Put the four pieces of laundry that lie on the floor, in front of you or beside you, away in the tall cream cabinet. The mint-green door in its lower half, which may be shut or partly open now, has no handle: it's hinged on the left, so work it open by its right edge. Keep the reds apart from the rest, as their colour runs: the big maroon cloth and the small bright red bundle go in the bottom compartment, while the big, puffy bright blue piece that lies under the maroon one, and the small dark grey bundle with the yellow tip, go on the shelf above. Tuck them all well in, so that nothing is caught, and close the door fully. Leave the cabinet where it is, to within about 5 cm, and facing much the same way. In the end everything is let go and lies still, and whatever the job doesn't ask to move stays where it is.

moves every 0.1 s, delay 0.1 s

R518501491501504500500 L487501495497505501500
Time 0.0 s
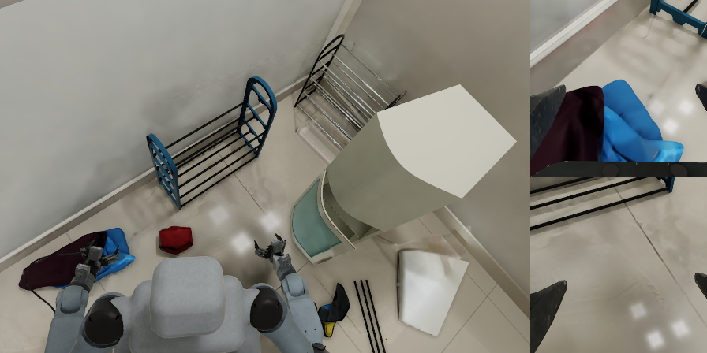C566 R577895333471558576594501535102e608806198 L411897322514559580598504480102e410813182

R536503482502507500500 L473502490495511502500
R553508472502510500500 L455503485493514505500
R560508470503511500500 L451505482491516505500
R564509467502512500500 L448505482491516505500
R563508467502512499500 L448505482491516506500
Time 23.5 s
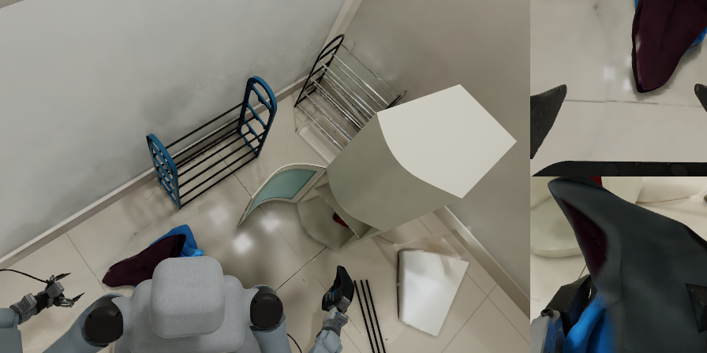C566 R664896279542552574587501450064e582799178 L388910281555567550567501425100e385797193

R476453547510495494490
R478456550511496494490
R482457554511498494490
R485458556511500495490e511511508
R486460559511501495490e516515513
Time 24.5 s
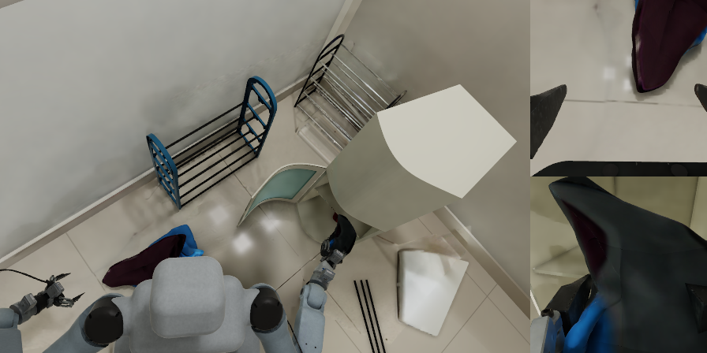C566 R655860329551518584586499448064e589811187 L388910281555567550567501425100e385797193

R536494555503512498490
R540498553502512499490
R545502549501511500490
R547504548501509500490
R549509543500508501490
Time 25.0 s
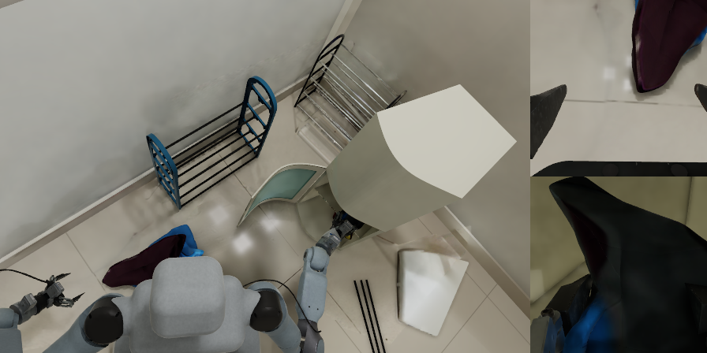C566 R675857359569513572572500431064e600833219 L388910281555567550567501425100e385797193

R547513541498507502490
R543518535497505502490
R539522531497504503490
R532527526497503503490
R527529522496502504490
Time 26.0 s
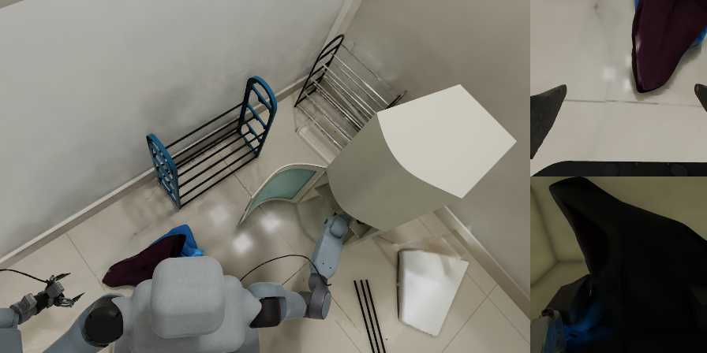C566 R704871384574521563565501424064e609837257 L388910281555567550567501425100e385797193

R500504499
R500504499
R500504499
R500503499
R500503499
R500502499
R500502499499500500530
R500502499499500500530
R500501499500500500526
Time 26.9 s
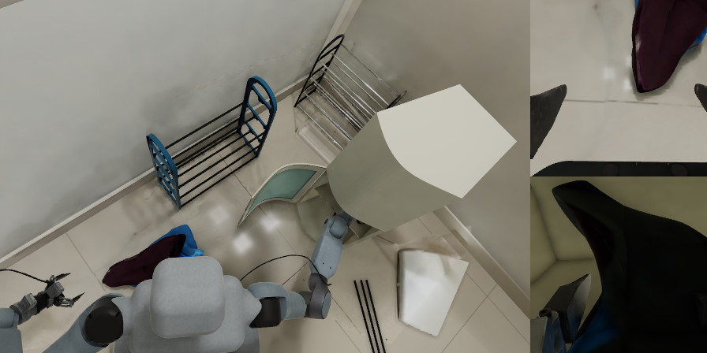C566 R704871384574522563565500424074e609836257 L388910281555567550567501425100e385797193

R500500499500500500510
hold
hold
hold
hold
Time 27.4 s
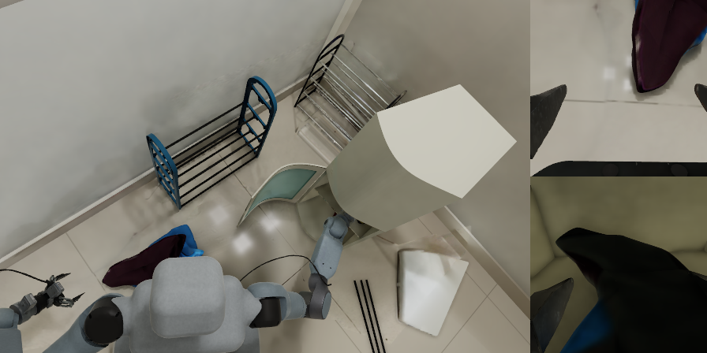C566 R704872384574522563565500424092e609836256 L388910281555567550567501425100e385797193

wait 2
R488488491502499499500
R475476482503498498500
R461470473503496497500
R454467469504495496500
R449479463503493498500
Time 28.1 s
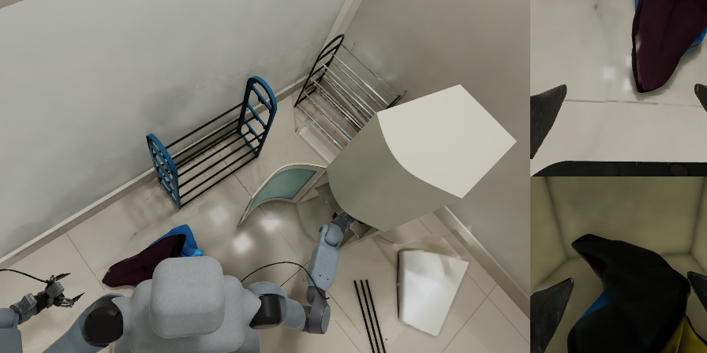C566 R694865374573519566567500426092e607836242 L388910281555567550567501425100e385797193

R448489460502491499500
R449497457500491500500
R449501457500491500500
R448502458500490500500
R448504458500489500500
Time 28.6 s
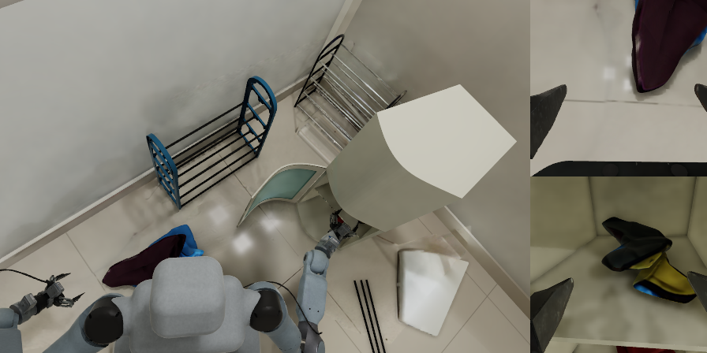C566 R668864353563518575577500436092e599830212 L388910281555567550567501425100e385797193

R446506463499486500500
R444510467498484501500
R441514474497480501500
R437518479496477500500
R437521483496475500500
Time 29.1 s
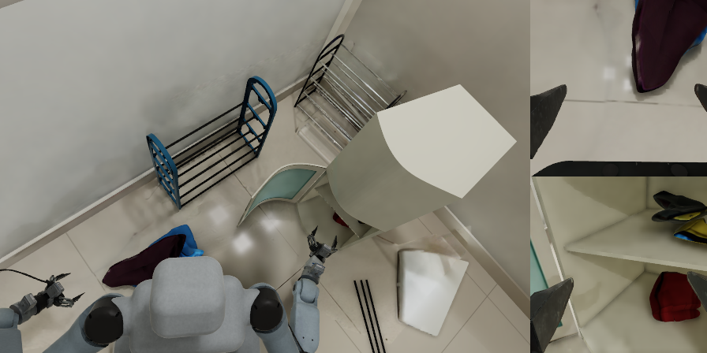C566 R640870336539522590592499460092e593814191 L388910281555567550567501425100e385797193

R436523487496473501500
R439525488495473500500
R439526487495473500500
R438524487495473500500
R438524488495472499500
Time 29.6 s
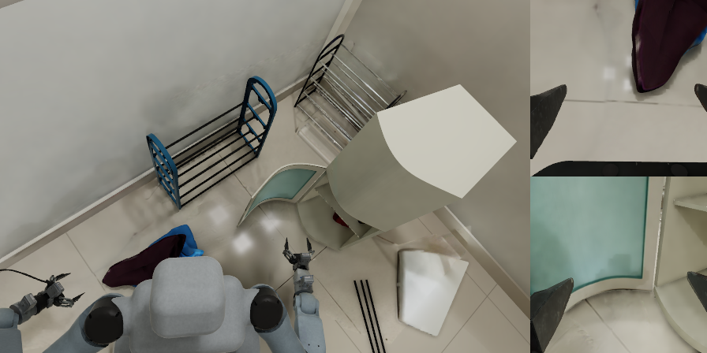C566 R611880330498528596600499503092e600803189 L388910281555567550567501425100e385797193

R436520490496472499500
R436517491496472499500e521502521
R433512493496472498500
R434509496496473496500
R431504497497472496500
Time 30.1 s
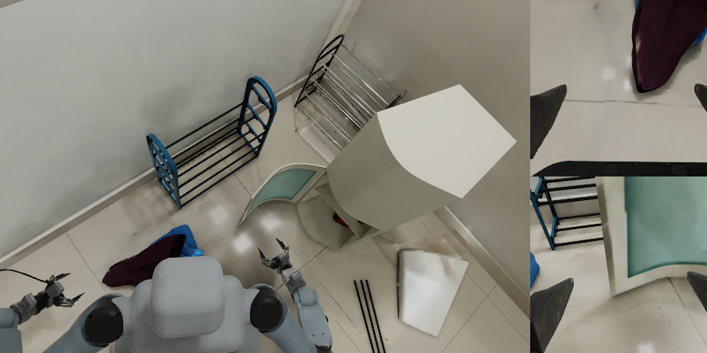C566 R575891325450539578584498554092e613802200 L388910281555567550567501425100e385797193

R430501498498471497500
R430501498497471496500
R431501498497471496500
R430500497498472496500
R431502497498472495500
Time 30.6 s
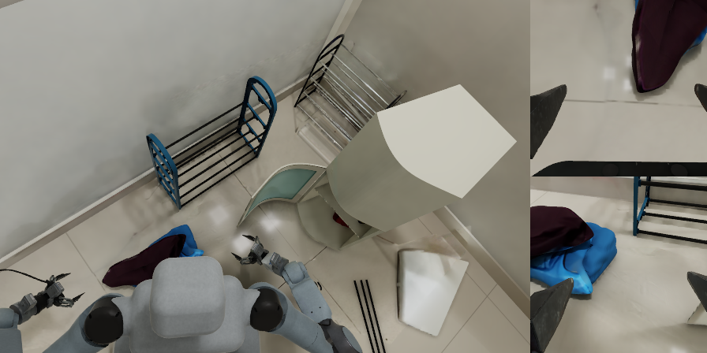C566 R541894323423548542547499588092e623808221 L388910281555567550567501425100e385797193

R430502497499473494500
R431502498500475493500
R430503496501477492500
R431505495502477490500
R431505494503478489505
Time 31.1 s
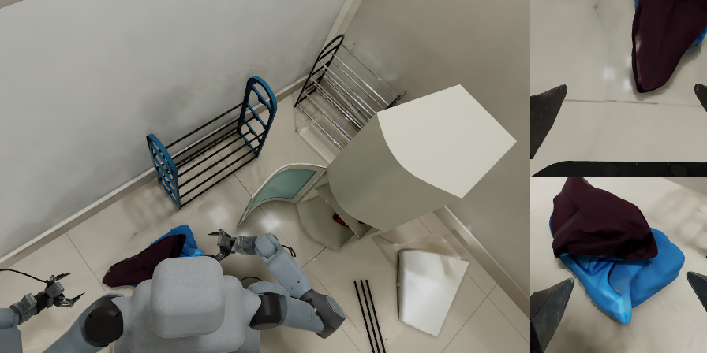C566 R511898321420560507508499600092e619825244 L388910281555567550567501425100e385797193

R432506494503479489505
R434508493503479488505
R435510494503479488500
R439510494502480488500
R444511494502482488500
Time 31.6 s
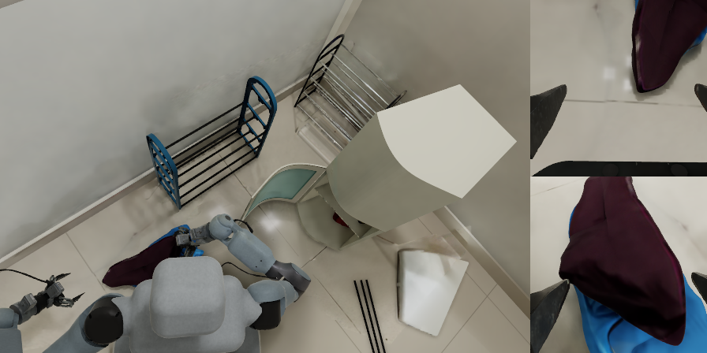C566 R474903317439577481467498594098e593844276 L388910281555567550567501425100e385797193

R458509497502486491500
R469508497502489493500
R488507500501495495500
R497503500e496495511
R504503502e503496507
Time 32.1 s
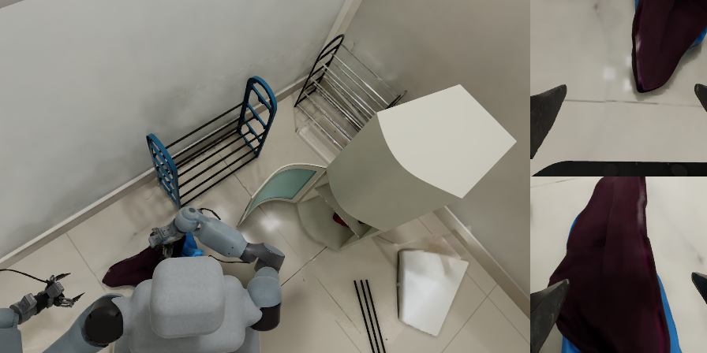C566 R456906314453584472450501587098e572845294 L388910281555567550567501425100e385797193

R503502503
R501501502
R501501502
hold
hold
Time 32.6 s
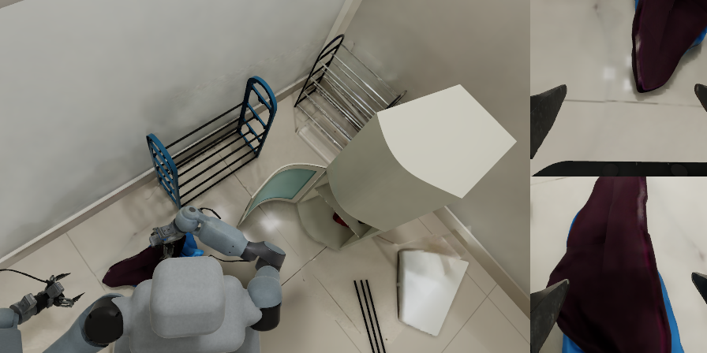C566 R457907315454584473450501587098e573845295 L388910281555567550567501425100e385797193

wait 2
R499510499
R496522497
R494531494500499500500
R494532493e491503499
R495529495e492501501
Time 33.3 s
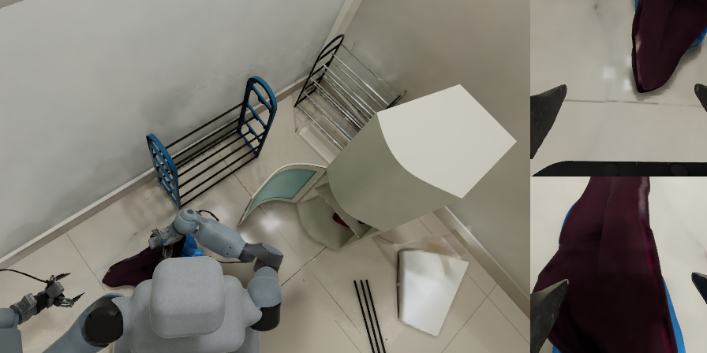C566 R455915314454584473449500586098e571846294 L388910281555567550567501425100e385797193

R496524496
R495519497
R495517496499499499500
R496515496
R497509498
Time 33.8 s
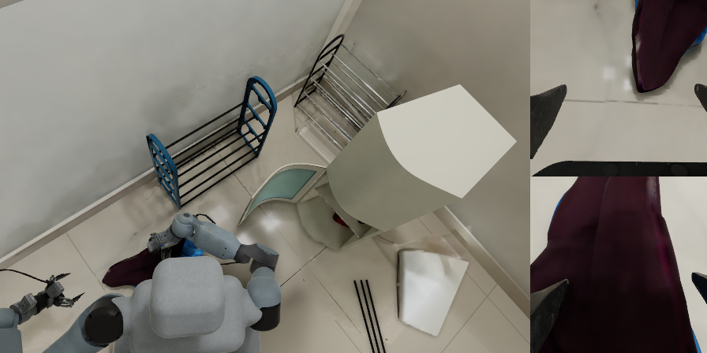C566 R453926313455585472449501586098e567847294 L388910281555567550567501425100e385797193

R498508499
R497510498
R497509497
R499507497e501498503
R500504497e502498504
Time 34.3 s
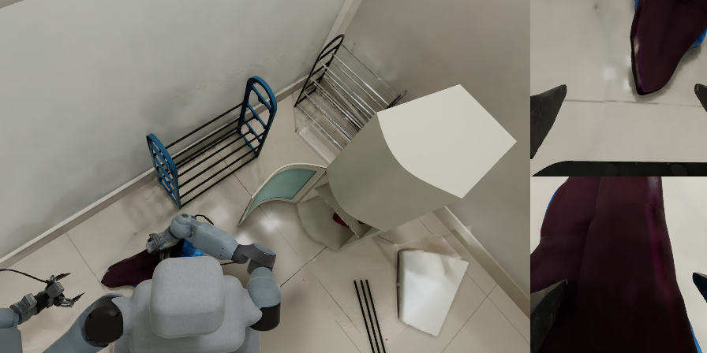C566 R451929312454584472449501586099e565847294 L388910281555567550567501425100e385797193

R502502499501500500492
R502501501501501500492
R502500501500501500460
R502498502500500500460
R502498502500500500460
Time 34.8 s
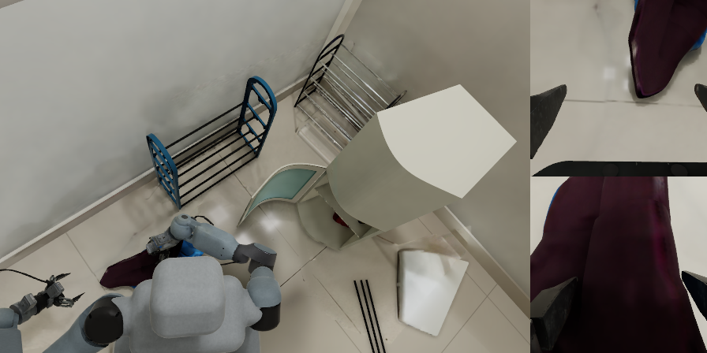C566 R451930312454584472448501586085e566847294 L388910281555567550567501425100e385797193

R502499503500500500460
R501499502500500500460
R500501501500501500460
R500500500500500500490
hold
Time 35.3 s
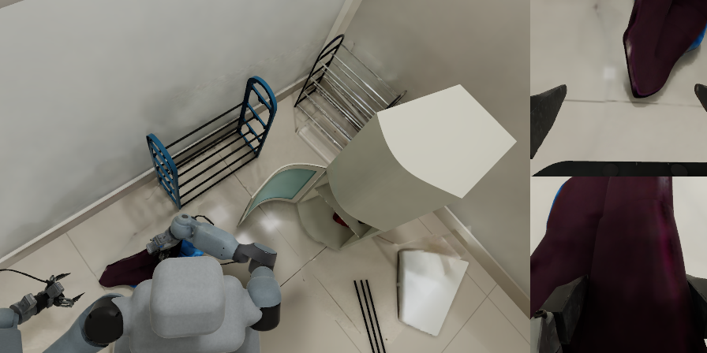C566 R452929312455584472448501586069e566847295 L388910281555567550567501425100e385797193

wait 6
R499483499498501503490
R497466499496502507490
R494448499495502511490
R493440498494502512490
R500436497494504514490
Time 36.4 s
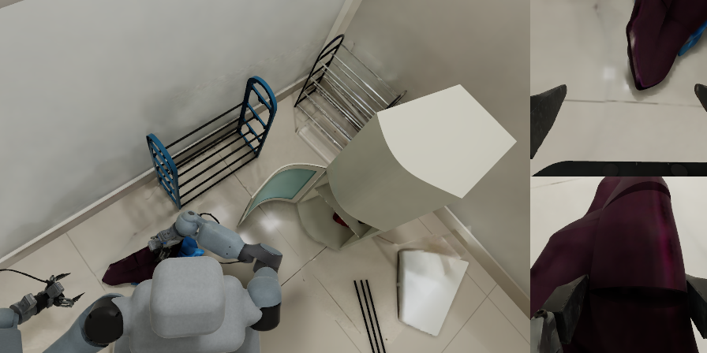C566 R452916311446578467450502587069e573846293 L388910281555567550567501425100e385797193

R508435499494506515490
R524440499494507515490
R534443499495508517490
R547452500495511516490
R552458500495512515490
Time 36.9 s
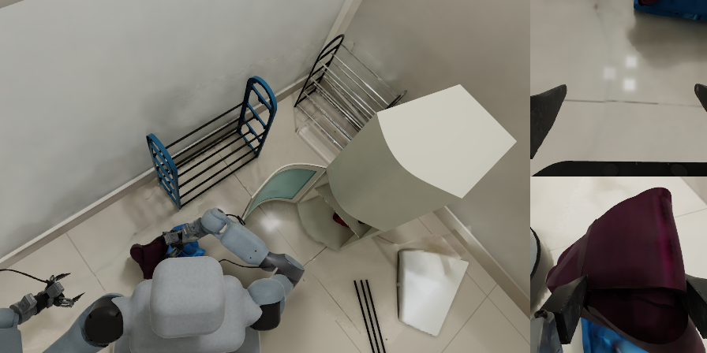C566 R461890311427560467459500591069e590844283 L388910281555567550567501425100e385797193

R557465500496513514490
R559470500497515513490
R563480499498517510490
R565487498499517507490
R566495497499518505490
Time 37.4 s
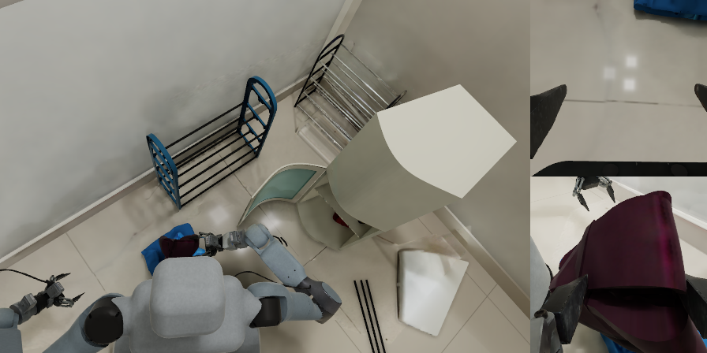C566 R495875312408538489487500599069e620824254 L388910281555567550567501425100e385797193

R565500498500519504490
R566504497499520503490
R567505497499521503490
R568508499499522502490
R567508500499524501490e501465465
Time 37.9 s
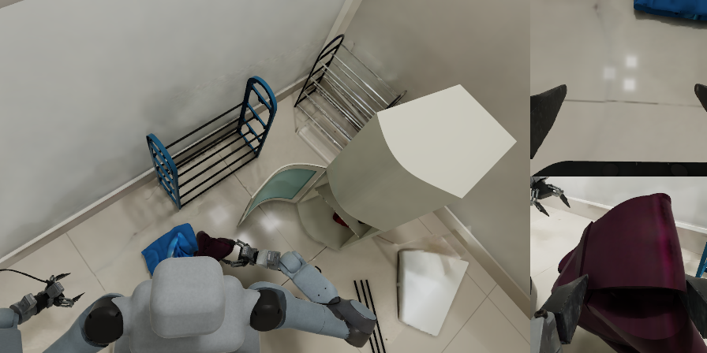C566 R529875311408531523524499597069e634794237 L388910281555567550567501425100e385797193

R568508502500527501490e488483445
R570506505500529502490
R571506508501531501490
R570506509501532501490e463509434
R568506509501533501490e453518432
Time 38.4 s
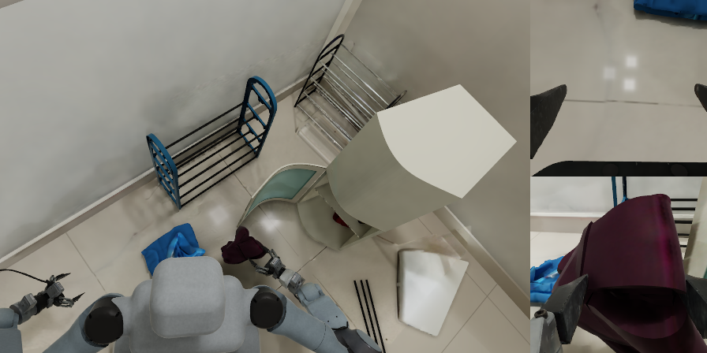C566 R564880313429529564567500574069e628785214 L388910281555567550567501425100e385797193

R569505514502534501490
R566504518502535501490
R562505518501535500490e450528462
R554504520501534501490e445536467
R552500525503534501490
